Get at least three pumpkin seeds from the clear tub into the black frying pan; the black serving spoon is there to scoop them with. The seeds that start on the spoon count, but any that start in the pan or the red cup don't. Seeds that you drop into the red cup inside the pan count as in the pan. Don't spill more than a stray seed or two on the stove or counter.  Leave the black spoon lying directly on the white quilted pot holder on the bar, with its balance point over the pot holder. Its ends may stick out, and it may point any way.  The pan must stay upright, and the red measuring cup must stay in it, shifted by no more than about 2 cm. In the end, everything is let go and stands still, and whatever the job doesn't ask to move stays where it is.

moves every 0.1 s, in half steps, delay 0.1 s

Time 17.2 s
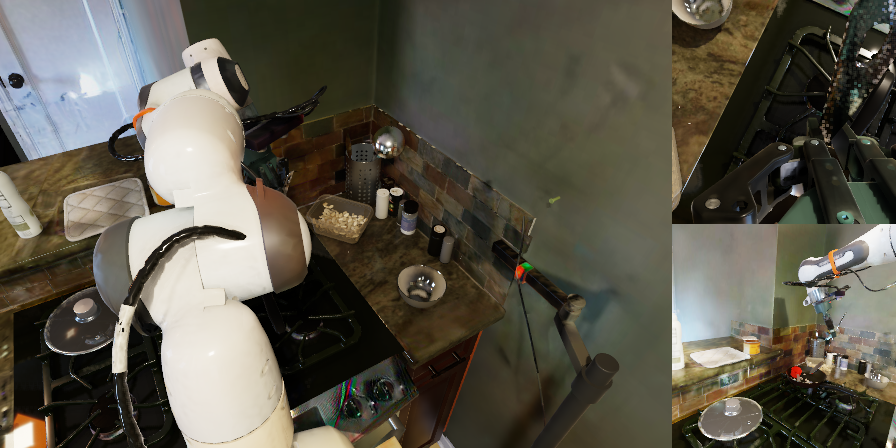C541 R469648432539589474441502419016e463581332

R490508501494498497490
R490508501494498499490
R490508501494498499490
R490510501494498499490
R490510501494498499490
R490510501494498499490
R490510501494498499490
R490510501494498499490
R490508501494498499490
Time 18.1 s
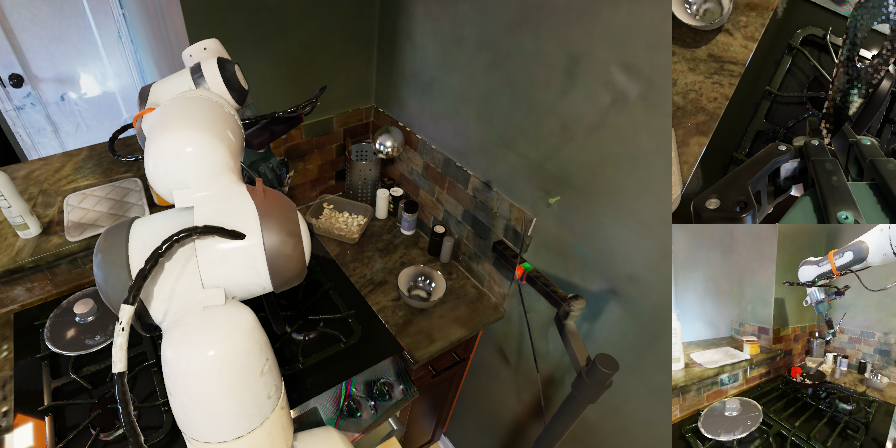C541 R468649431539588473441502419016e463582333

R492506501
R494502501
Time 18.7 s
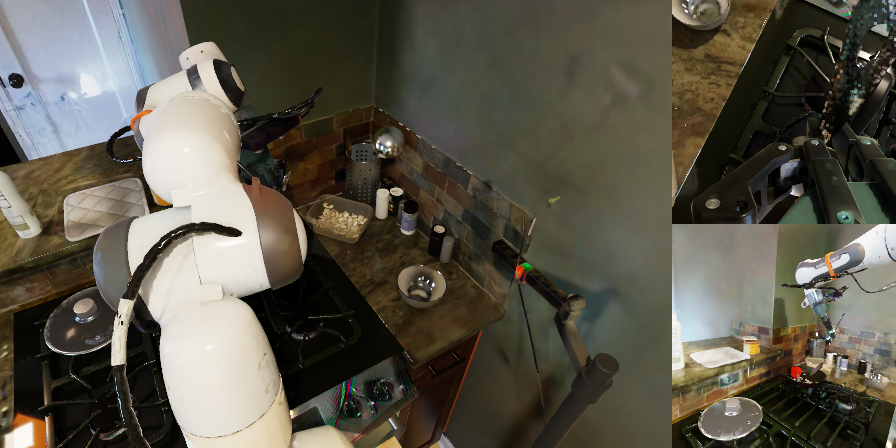C541 R467649432540587472441501419016e462582334

hold
hold
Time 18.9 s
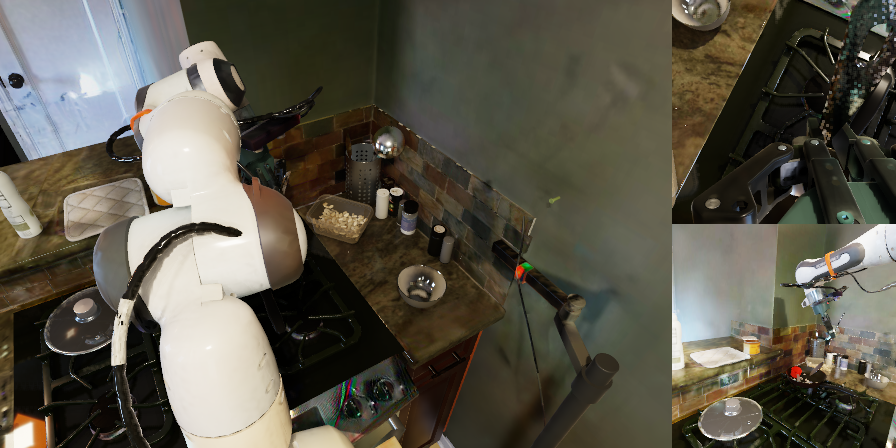C541 R467649432540587472442501419016e462582334

hold
R509486487505500510490
R520472476512500517490
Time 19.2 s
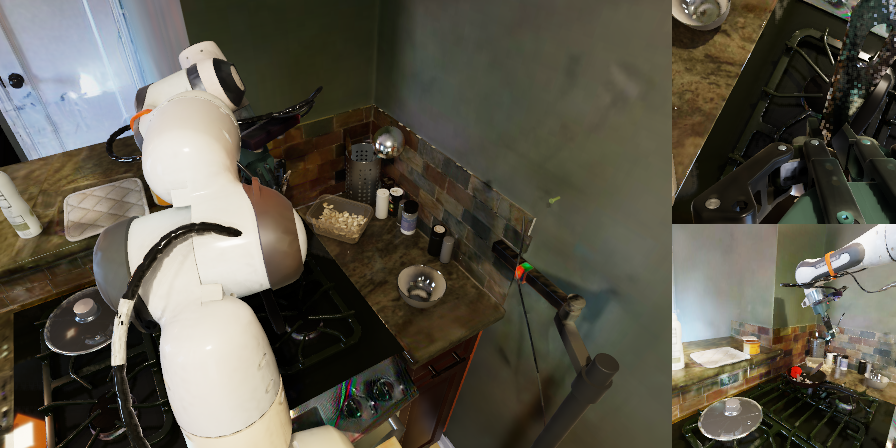C541 R468648432540587472442501419016e463582334

R524452457521500530490
R524438441530500543490
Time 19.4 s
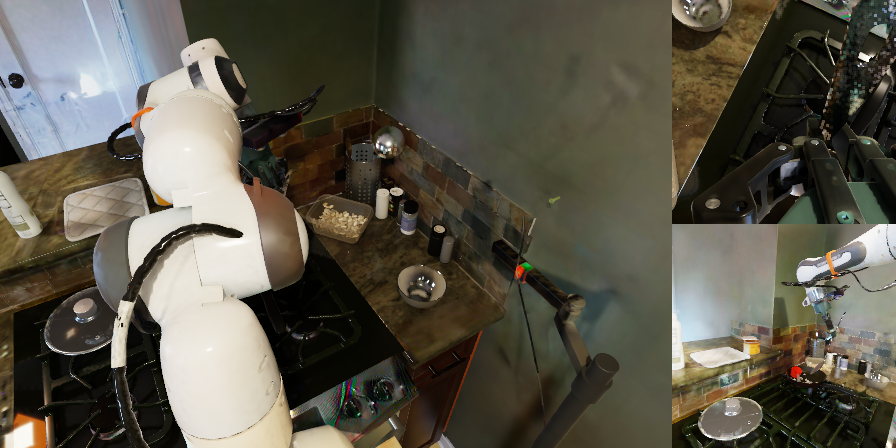C541 R469646431538589474442501419016e464580331

R486450437537502549490
R450466439539504550490
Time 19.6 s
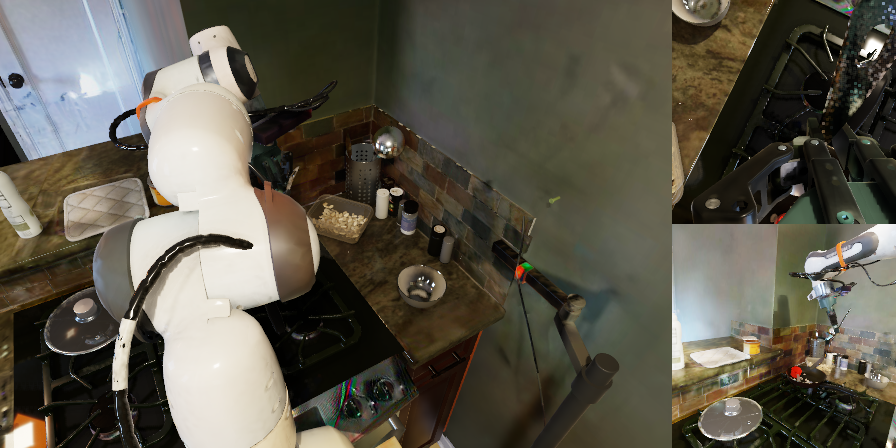C541 R471640428528594480441501419016e468577323

R439490450532502539490
R420512462527506531490
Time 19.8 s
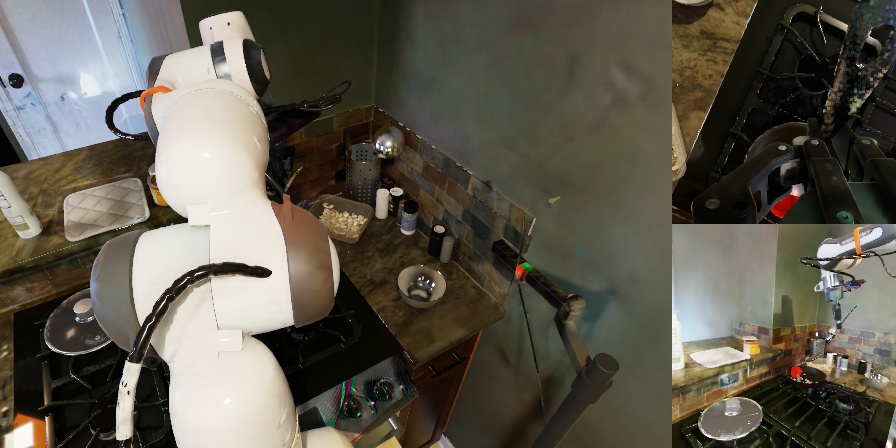C541 R467636425518598488441501419016e472574315

R407524473525508528490
R392528481525510528490
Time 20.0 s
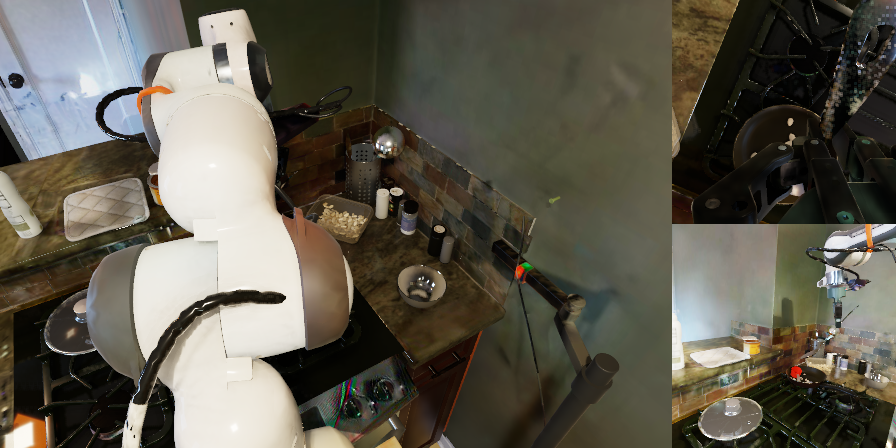C541 R462637423512599493441501419016e474573310

R410524483520510524490
R412518483522512524490
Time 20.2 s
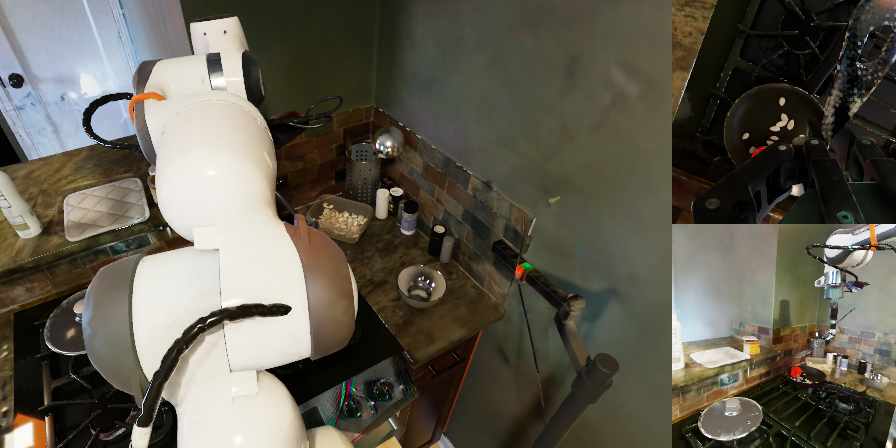C541 R455638423507600497441502419016e475572307

R410514483525514526490
R400512482525514528490
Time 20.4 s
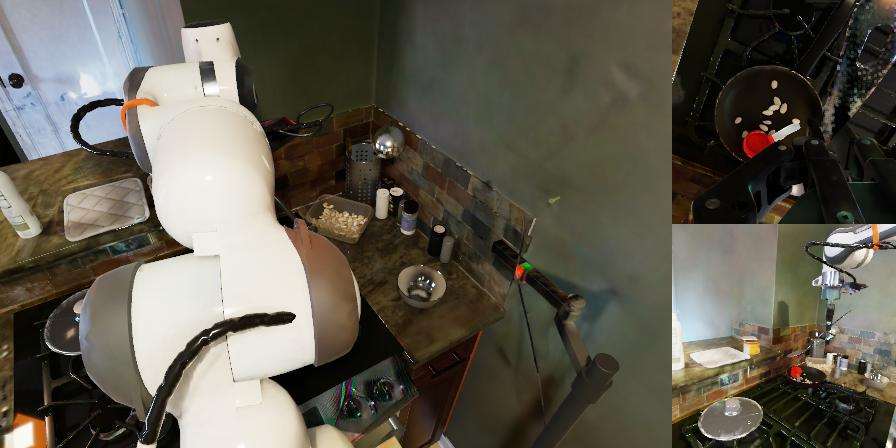C541 R447639423501600502439503421016e476572304

R418510480520512524490
R416512480520512524490
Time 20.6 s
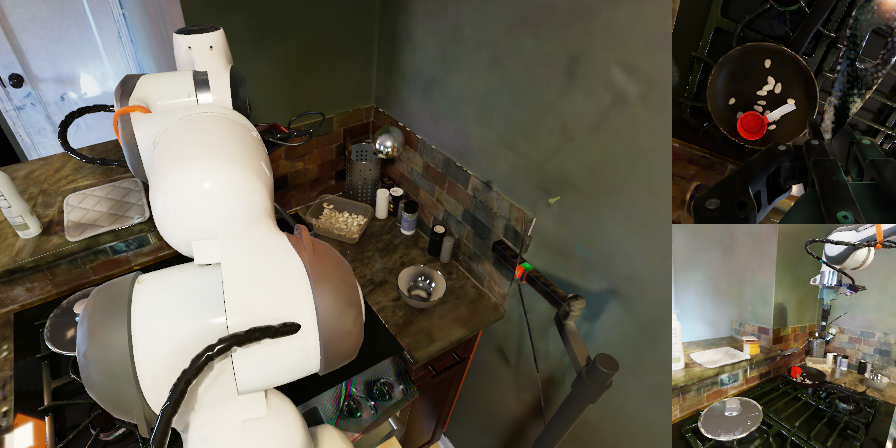C541 R441640422497600506438503421016e477572302

R412512485523512526490
R402514486525514528490
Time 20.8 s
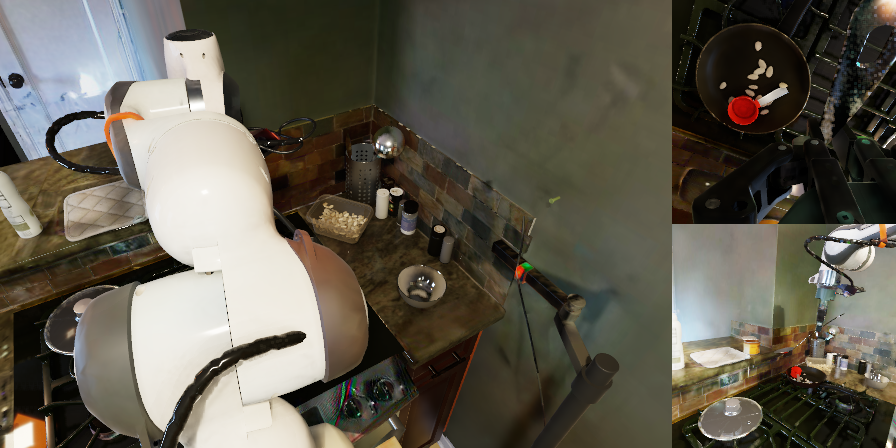C541 R435640422492599511437504422016e477572300

R420512484520512524490
R418512486519512524490
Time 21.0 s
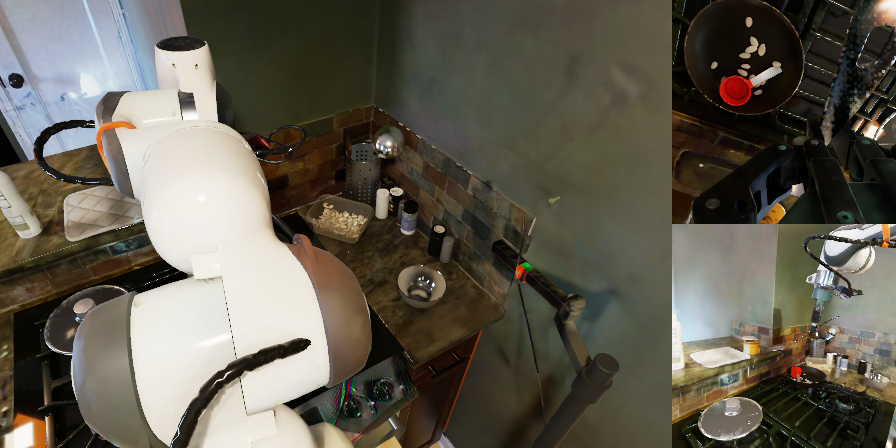C541 R429641422489598515436504423016e478572299

R417512490521512526490
R405514495521514528490
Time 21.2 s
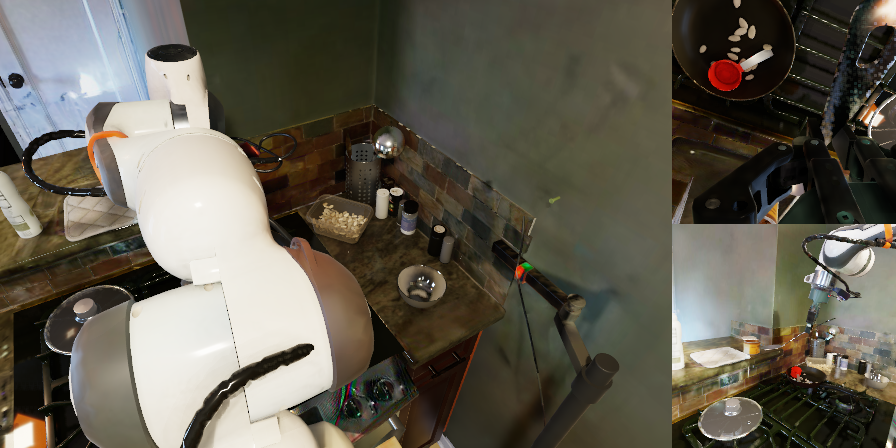C541 R424641422485597518435504424016e478572298

R423514494518512522490
R421516498516512522490
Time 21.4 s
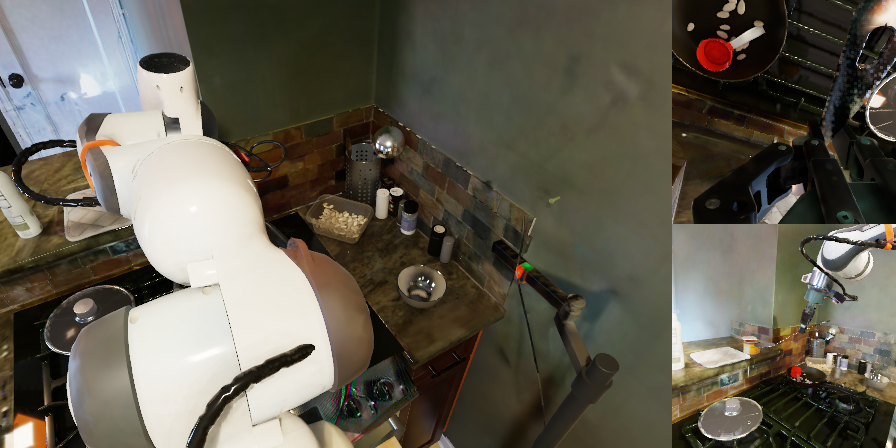C541 R416643423480595524434504425016e478572297

R420516504516512522490
R411518511519512524490
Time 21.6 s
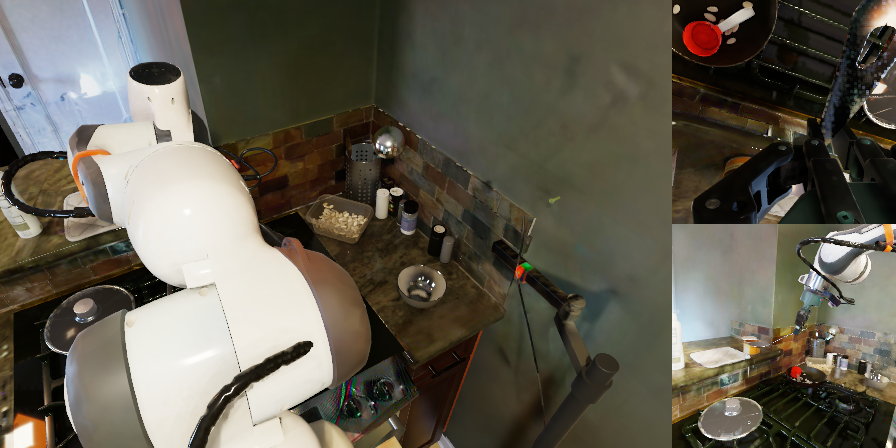C541 R412643423477594526433504426016e477572297

R427518511514512521490
R425522518514512521490
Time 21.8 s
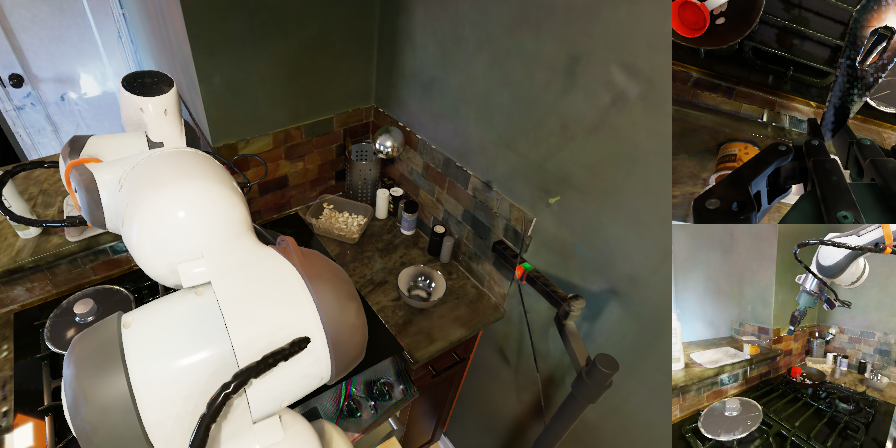C541 R404644424473591531432504427016e476572298

R424524526514512521490
R415526535514512523490
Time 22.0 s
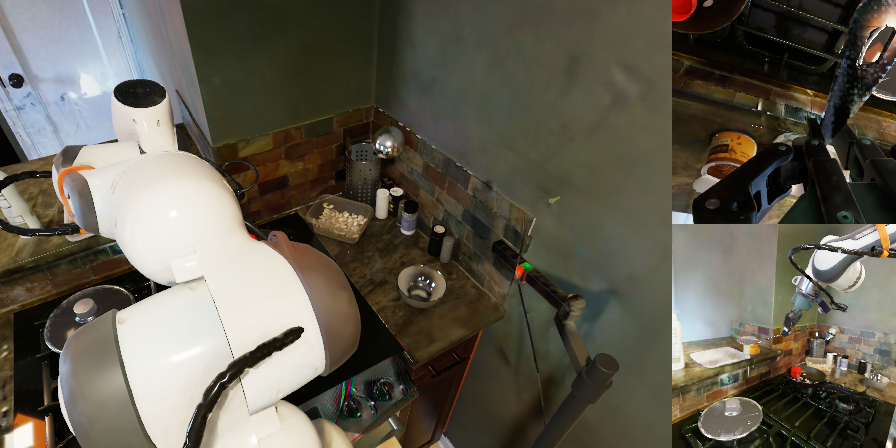C541 R399646426470589534431504427016e474572300

R430524527512510519490
R429526533512510517490
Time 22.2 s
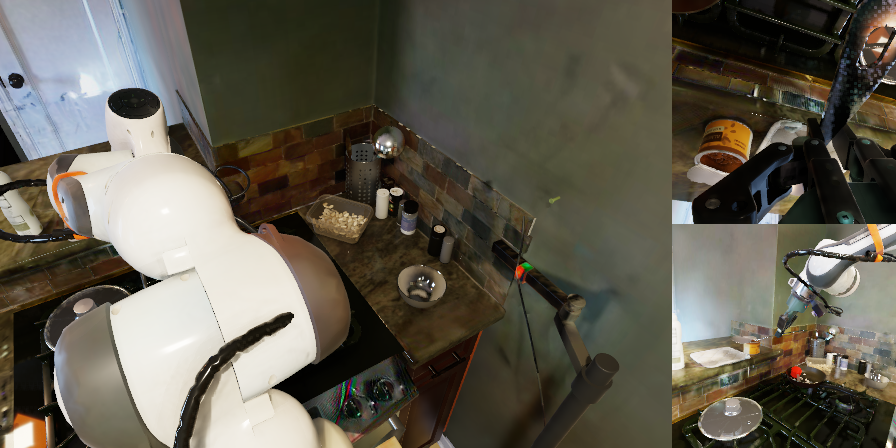C541 R395647428467587536431504428016e473572302

R428524539512512517490
R418522548512512519490
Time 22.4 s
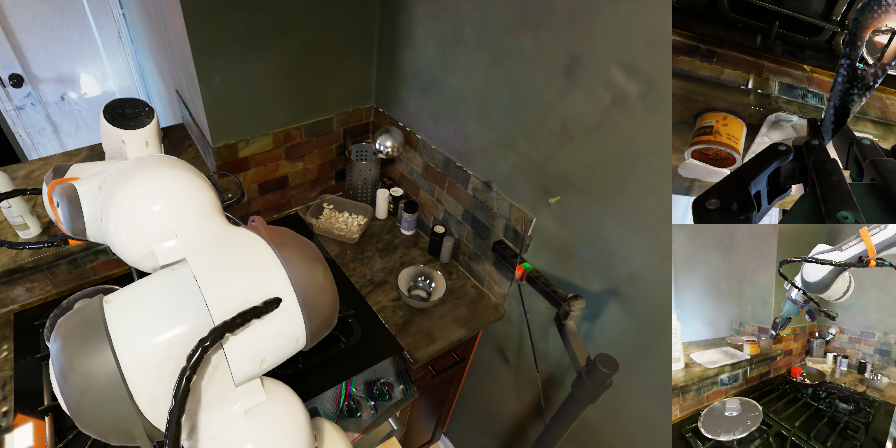C541 R389650431465585539430504429016e470572306

R430518543510510517490
R428520547510510517490
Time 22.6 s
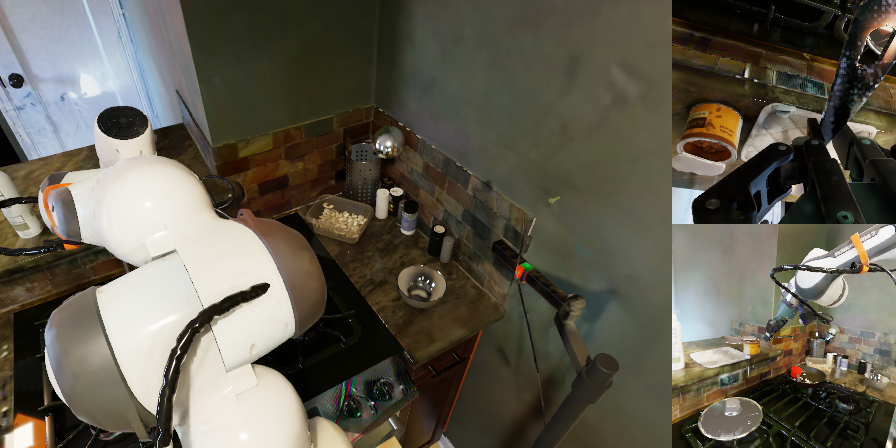C541 R385651433464584541429504429016e468573308

R427520554510510517490
R419520558510510519490
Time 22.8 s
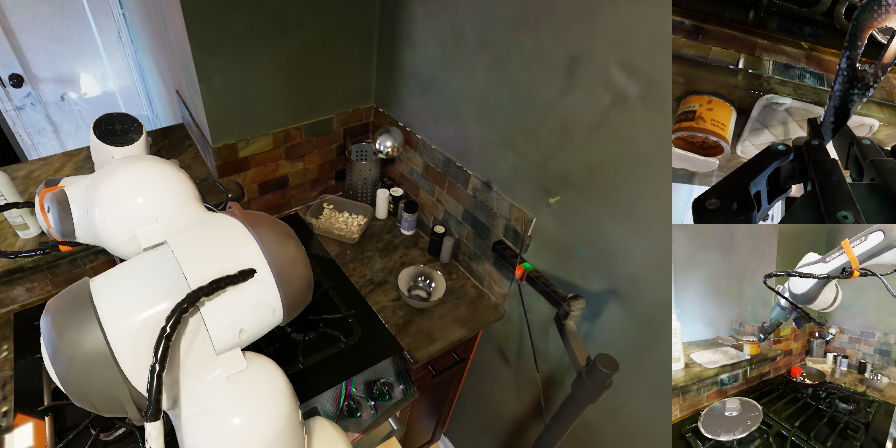C541 R379653436462582543429504430016e464574313

R433516549510510517490
R429518553510510517490
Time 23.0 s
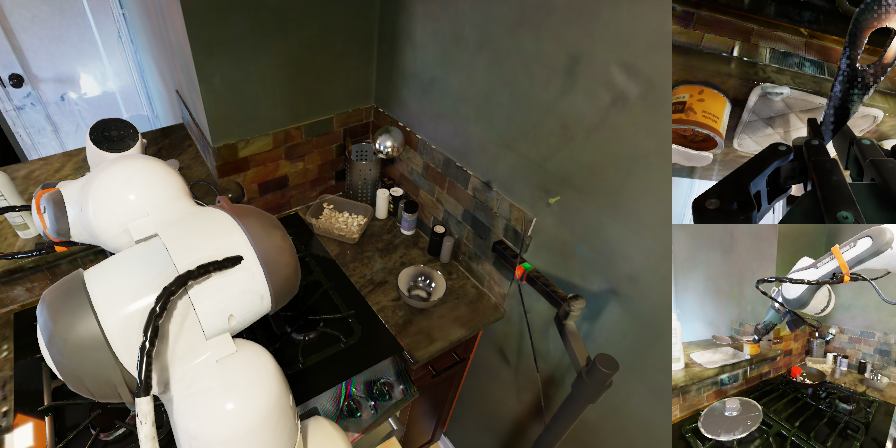C541 R374655440460580545428503431016e461576316

R427520556510510517490
R419522558510510519490
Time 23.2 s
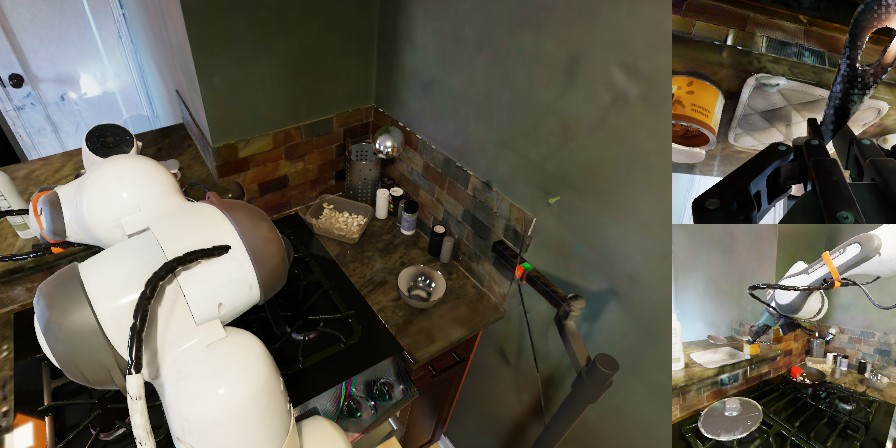C541 R370657443459578547428503431016e457577320

R433518549508508517490
R440532546508508515490
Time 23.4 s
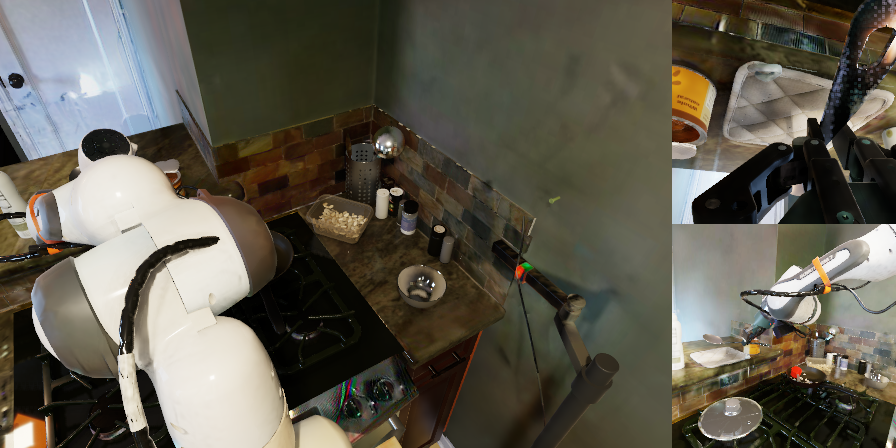C541 R366659445457577548427503431016e455579323

R450538543507508513490
R458542540507508511490
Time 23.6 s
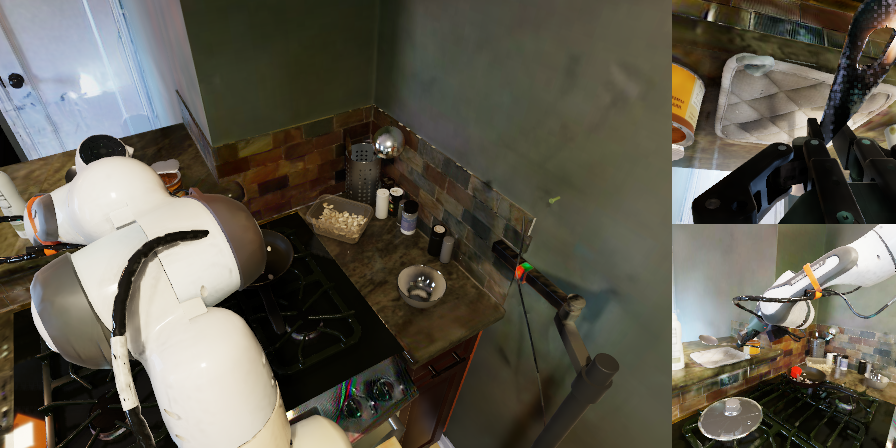C541 R362663448456575549427502432016e451582327

R465536534505508512490
R475532527505506512490
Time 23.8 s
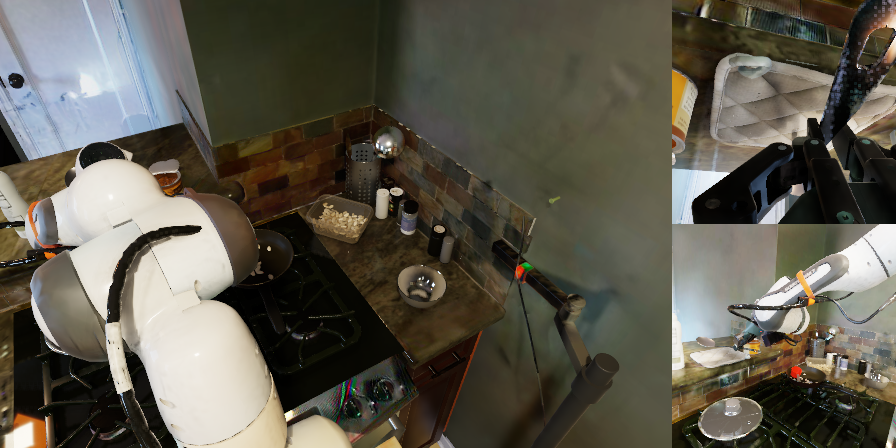C541 R360666450456575550427503432016e450583329

R482524520503506510490
R487520515503506508490
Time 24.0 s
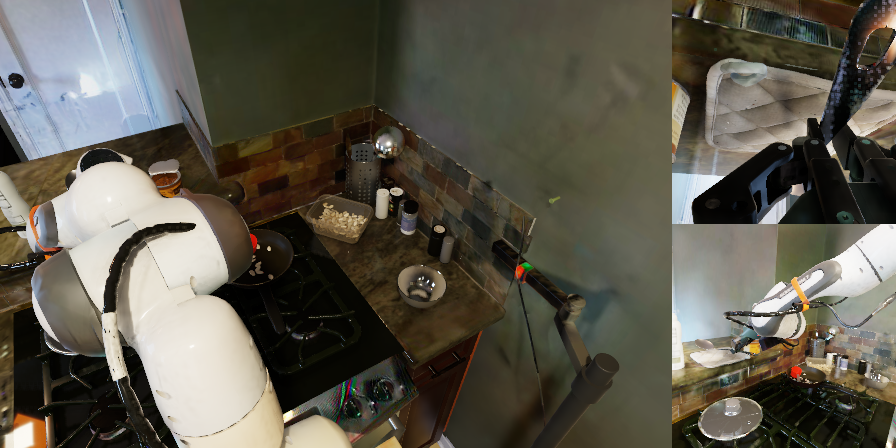C541 R358669451456574550426501433016e448585331

R493514515505506508490
R495510515505506508490
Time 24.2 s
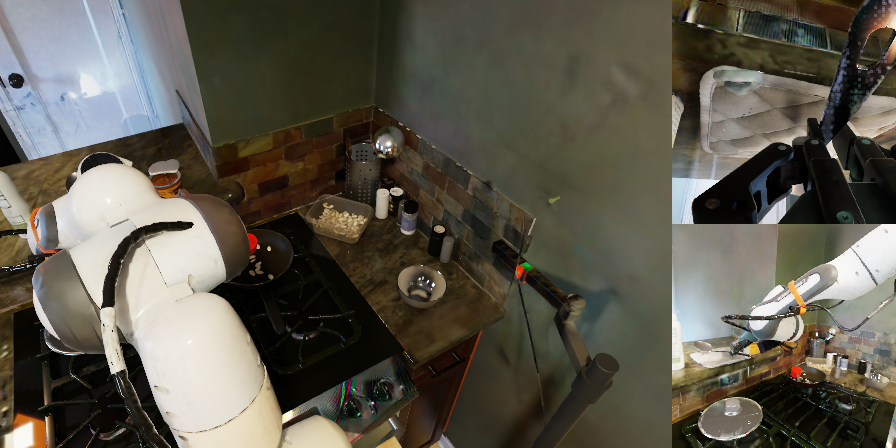C541 R357671452456574550426502433016e447586333

R495510513505504508490
R495512511503504508490
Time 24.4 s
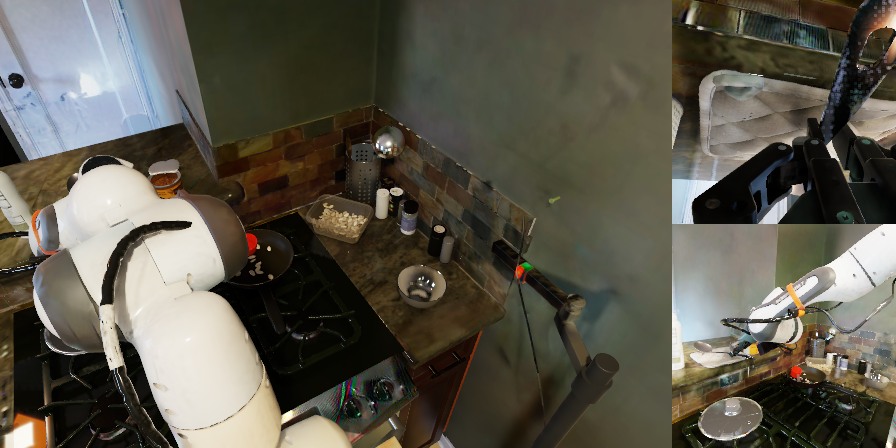C541 R357672452456574550426502433016e446587333

R497512510503504508490
R499506510505504508490
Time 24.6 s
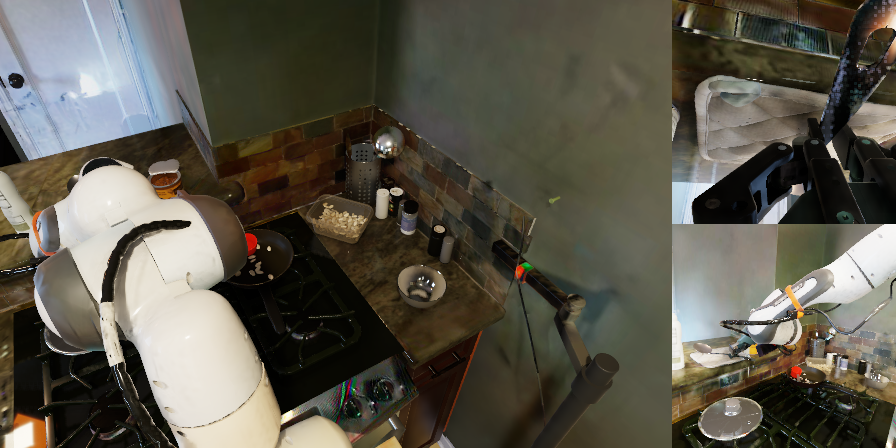C541 R357674452456574550426501433016e446587334

R501500510505504506490
R501498508505504506490
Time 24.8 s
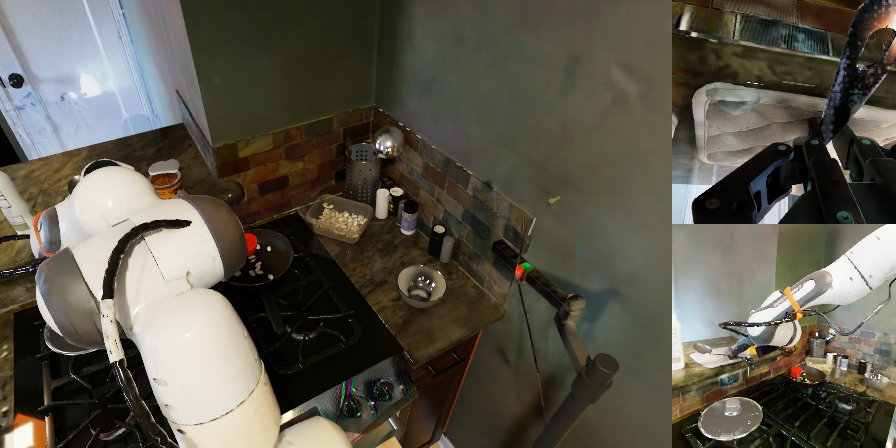C541 R356674453455574550426501433016e446588335

R503496506505502506490
R503496506505502506490
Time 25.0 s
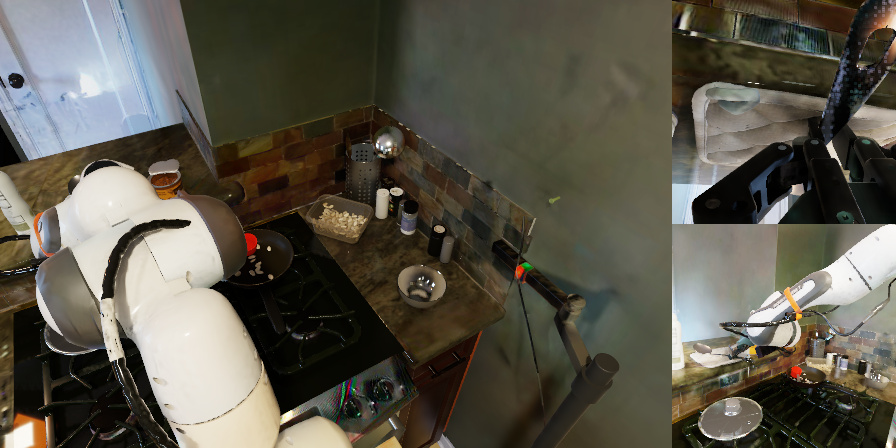C541 R356674453455574550426501433016e446588335

R503496506505502506490
R503496506505504506490
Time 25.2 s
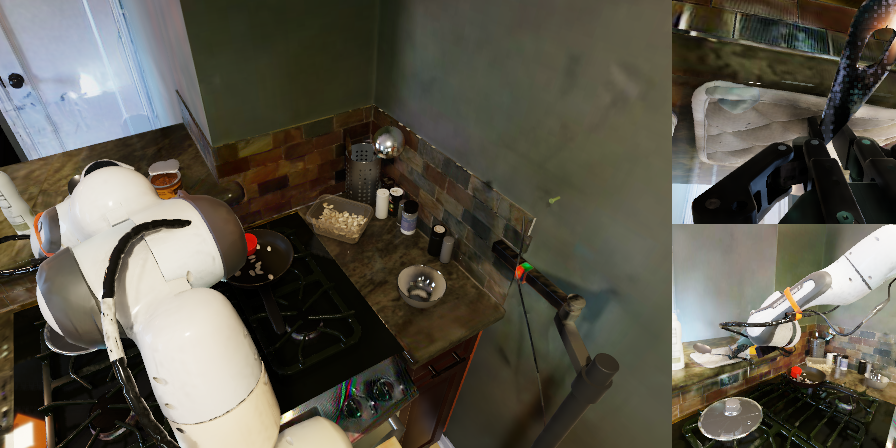C541 R356674453455574550426501433016e446588335

R503496506505504506490
R502496504505504506490
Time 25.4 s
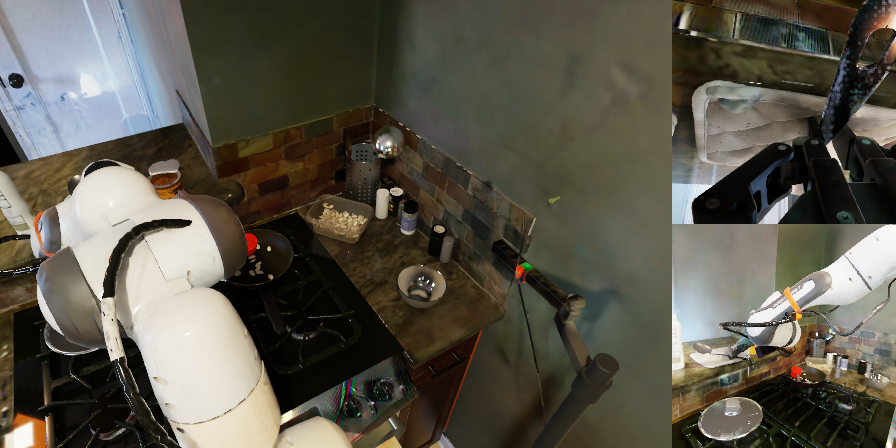C541 R356674453455574551426501433016e446588335

R502496504505504506490
R502496504504504504490
R502496504504504504490
R502496504504504504490
R502496504503504506490
R504496504503504506490
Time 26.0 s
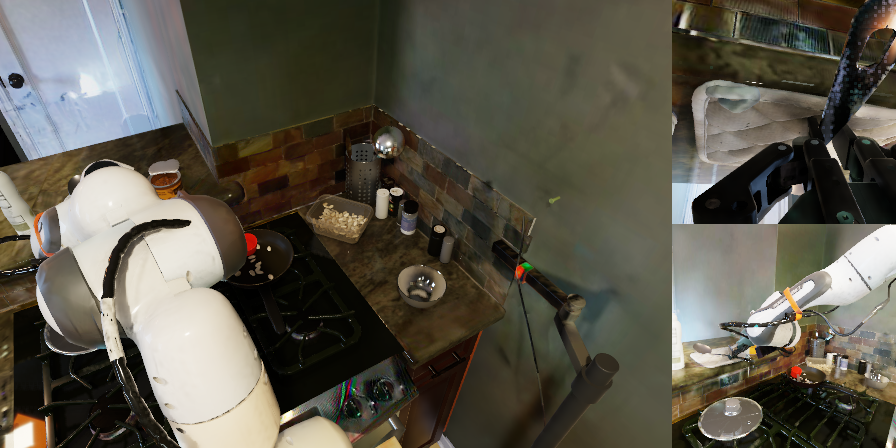C541 R356674453455574551426501433016e446588335

R504496504502502504490
R504496502
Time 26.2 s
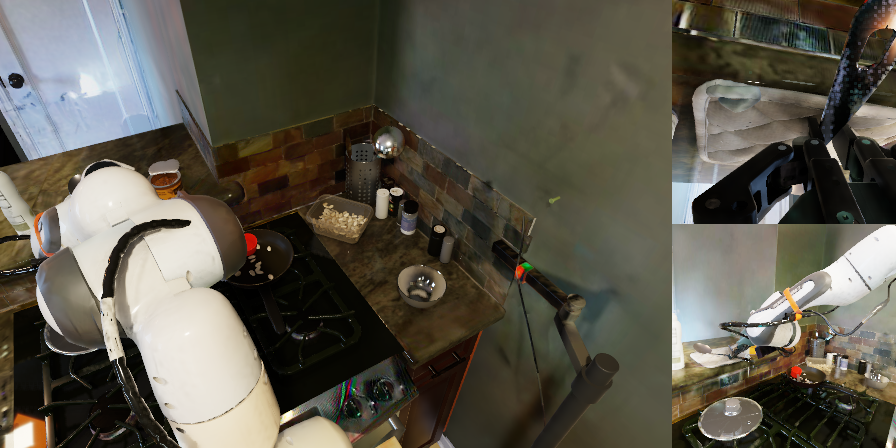C541 R356674453455573551425501434016e446588335

R502496502
R502496502
R502496502
R502496502
R502496502
R504496502
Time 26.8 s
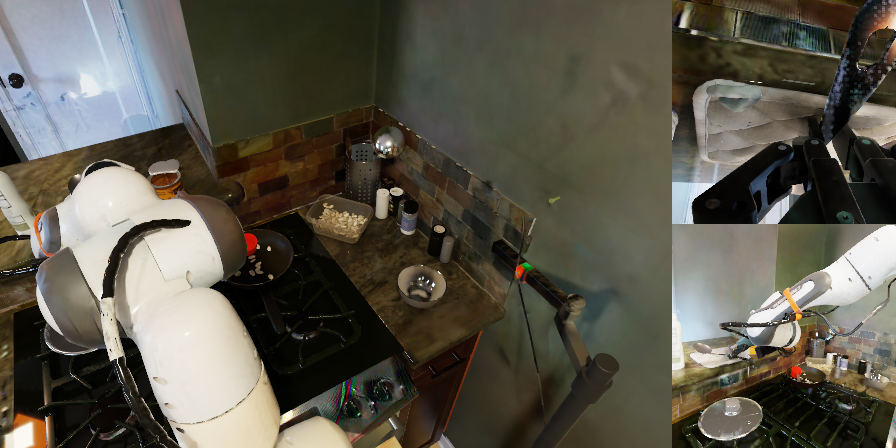C541 R356674453455573551425501434016e446588335

hold
R504500500
